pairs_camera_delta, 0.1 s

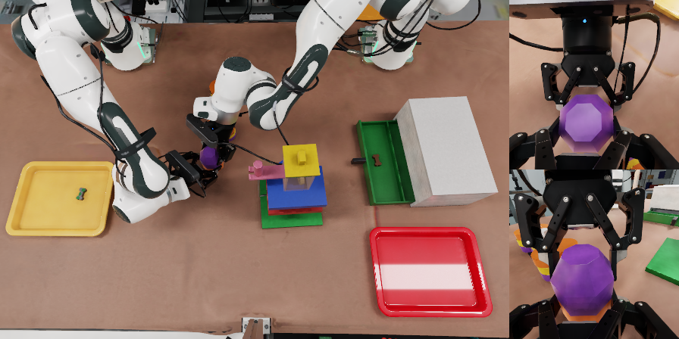R -145 -30 1078, 64 -44 63, 71 65 -26, 71. L -144 -45 1045, -30 63 72, -71 -65 27, 71. Camera 1039, -2 -35 -93

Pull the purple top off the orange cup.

R: position x=+3 y=-1 z=+0 rotation rx=+0.1 ry=+0.1 rz=-0.1 grip=-40 | L: position x=+1 y=-6 z=-12 rotation rx=+0.1 ry=-0.4 rz=+0.0 grip=-40
